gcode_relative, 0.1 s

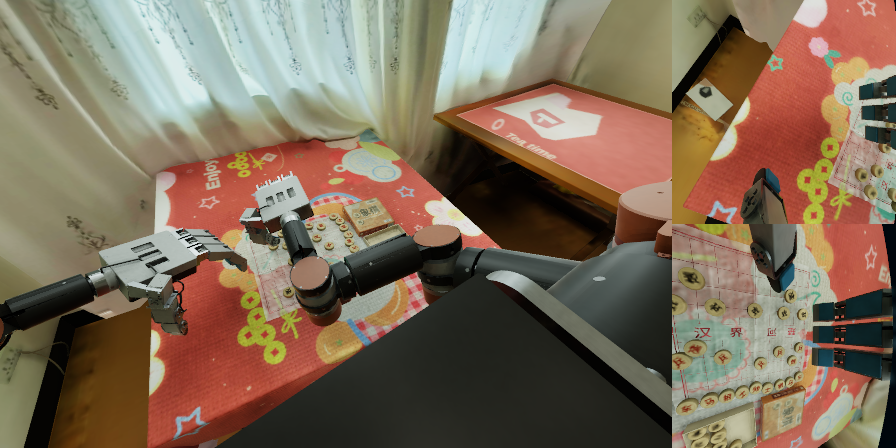R 612 -156 96, 1 -13 -99, -72 68 -10, 41, tips -99 -62 138, -103 -117 138, -77 -133 135, -50 -148 131. L 516 79 92, -3 24 -97, 78 -59 -18, 145, tips -104 36 147, -159 208 125, -127 221 126, -95 234 127. Base. Head -32 46. Camera 120 -32 613, 60 -36 -72, -52 -85 0

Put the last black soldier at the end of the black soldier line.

M2
